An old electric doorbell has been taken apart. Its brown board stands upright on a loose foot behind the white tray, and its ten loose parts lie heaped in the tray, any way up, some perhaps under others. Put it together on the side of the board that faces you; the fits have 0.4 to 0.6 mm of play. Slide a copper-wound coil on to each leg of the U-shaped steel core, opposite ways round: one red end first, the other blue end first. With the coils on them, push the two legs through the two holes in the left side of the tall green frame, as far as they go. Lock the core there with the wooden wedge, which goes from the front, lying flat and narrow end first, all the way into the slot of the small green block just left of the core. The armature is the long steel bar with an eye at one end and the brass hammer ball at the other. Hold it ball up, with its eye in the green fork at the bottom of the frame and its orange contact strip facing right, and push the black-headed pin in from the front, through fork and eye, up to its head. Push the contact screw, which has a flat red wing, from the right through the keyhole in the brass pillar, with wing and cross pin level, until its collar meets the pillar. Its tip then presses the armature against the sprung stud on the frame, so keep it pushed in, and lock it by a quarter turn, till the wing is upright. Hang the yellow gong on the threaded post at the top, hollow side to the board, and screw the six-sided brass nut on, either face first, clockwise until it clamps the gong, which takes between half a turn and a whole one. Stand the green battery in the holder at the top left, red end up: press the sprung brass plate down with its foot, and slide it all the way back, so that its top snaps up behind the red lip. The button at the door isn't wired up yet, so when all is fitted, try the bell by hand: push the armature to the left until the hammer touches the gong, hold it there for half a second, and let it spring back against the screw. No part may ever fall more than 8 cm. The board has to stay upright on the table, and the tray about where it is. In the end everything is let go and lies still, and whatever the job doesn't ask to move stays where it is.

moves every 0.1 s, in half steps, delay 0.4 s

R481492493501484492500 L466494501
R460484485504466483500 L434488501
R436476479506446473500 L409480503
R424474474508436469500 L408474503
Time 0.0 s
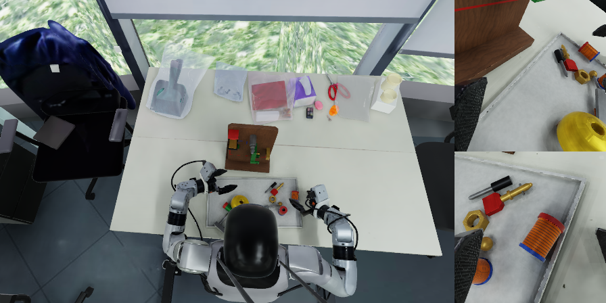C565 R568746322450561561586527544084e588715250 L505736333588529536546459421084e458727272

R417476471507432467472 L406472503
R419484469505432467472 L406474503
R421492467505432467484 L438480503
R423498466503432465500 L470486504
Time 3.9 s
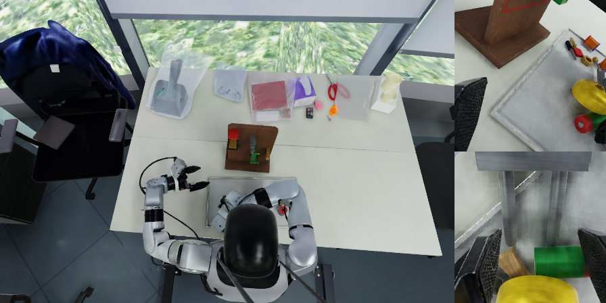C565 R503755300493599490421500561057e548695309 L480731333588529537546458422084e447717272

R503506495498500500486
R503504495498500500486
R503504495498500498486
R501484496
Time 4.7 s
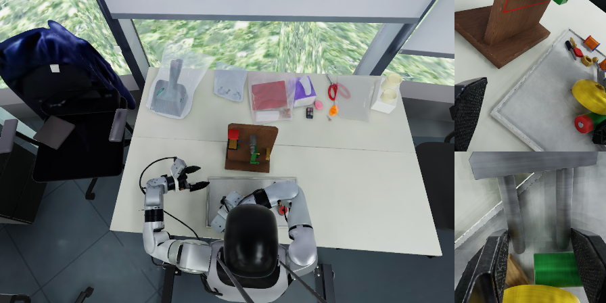C565 R503757300493599490421500561045e548695309 L480731333588529537546458422084e447717272

R498476498
R498490500
R496492503
R496492503
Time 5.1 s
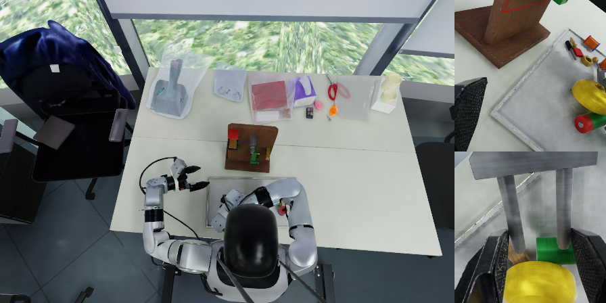C565 R503750300494599489421501561045e548692309 L480731333588529537546458422084e447717272

R496492503
R496494503
hold
hold
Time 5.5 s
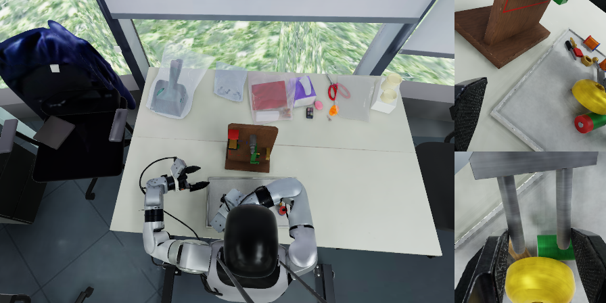C565 R503748299493599489421502561045e548691310 L480731333588529537546458422084e447717272

hold
hold
R507478505489510508490 L498494498510496515500
R514458510478520515490 L495488497520490529500
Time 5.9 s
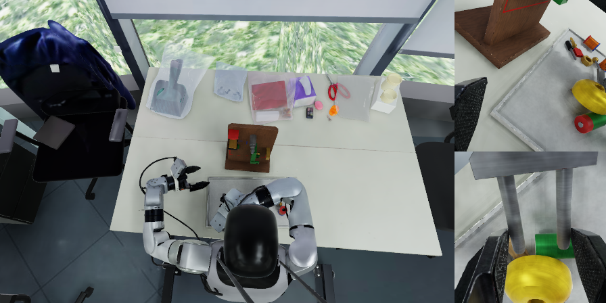C565 R503748300493599489421501561045e549690310 L480731333588529537546458422084e446717271

R518436512463532525490 L493478495533484546500
R515426506456534532490 L492470499540482555500
R514426510452538535490 L490468499545480562500
R512430510453538537490 L488468502547480564500
R514436514453540537490 L488468502549480562500
R515440518453540537490 L488466502551482560500
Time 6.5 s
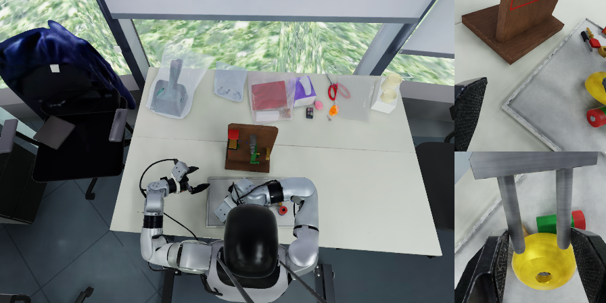C565 R506740303481596478432504573045e558690309 L479730332580540546557476421084e445717266

R515444518452540535490 L490466499552484557500
R515448518452540535490 L492466499554486557500
R517454520454540535490 L498466500558490556500
R517458522455540537490 L504468497558494554500
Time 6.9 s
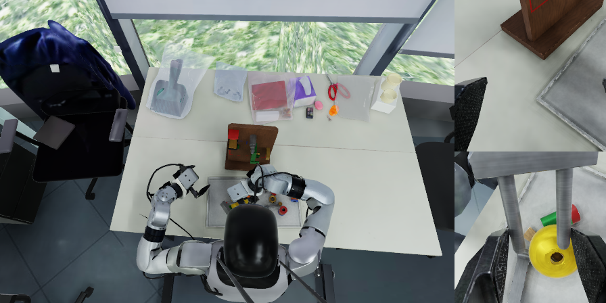C565 R510730306455580461452514586045e571693305 L478726331558550564565519427084e444715259

R517466522455540537490e533518465 L508468497562498552500
R519472524453542537490e531520465 L510466497562500552500
R515480520460534532490 L513466494564506552500
R510482515468528529490 L517466492564508550500
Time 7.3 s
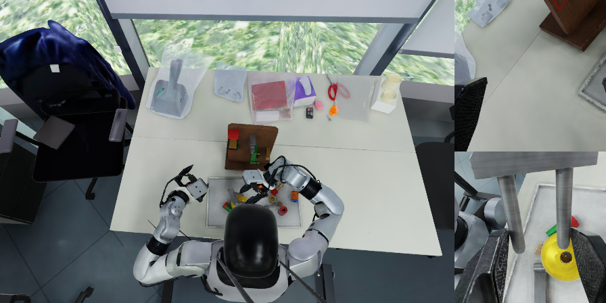C565 R514723310430557457471532590045e579698299 L477722331536543583557560444084e443713252

R505486509484514518490 L519470489561514548500
R500488502493506509490 L519472489559516546500
R498490498 L523476489559520546500
R497492496 L524478486559524546500
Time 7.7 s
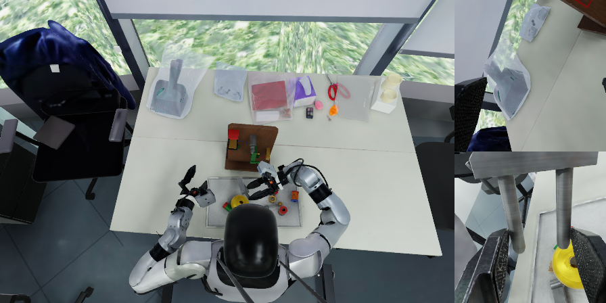C565 R517720314412532465485551585045e584701294 L478717330527521594533590471084e443710247

R499492494 L528482484557528547500
R497494494 L530482484553532547500
R497494494 L532484483551536545500
R500496498 L530488484547538544500
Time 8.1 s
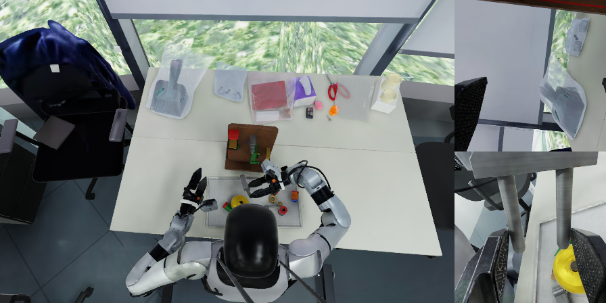C565 R518719315409527469488554583045e584703292 L481712329534495594506600503084e441707246

R500498498 L530490484543542545500
L532490481541544545500
L536492481537546547500
L538494483535546548500
